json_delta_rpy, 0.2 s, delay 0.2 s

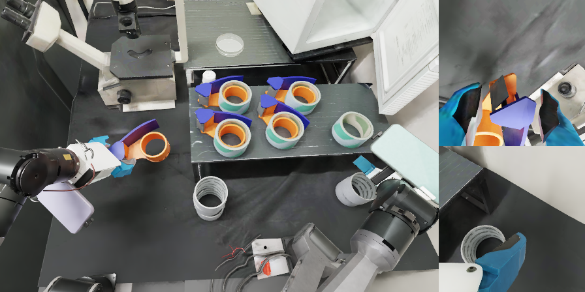R 125 -478 153, 30 -62 -72, -88 -47 3, 113. L 302 173 141, 48 -14 -86, 71 64 30, 55. Camera -3 5 714, 45 -14 -88, -18 -98 7

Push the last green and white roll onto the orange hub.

{"right": {"position": {"x": 39.5, "y": 17.6, "z": 27.0}, "rotation": {"roll": 0.8, "pitch": -2.3, "yaw": 7.5}, "grip": 0.84}, "left": {"grip": 0.18}}
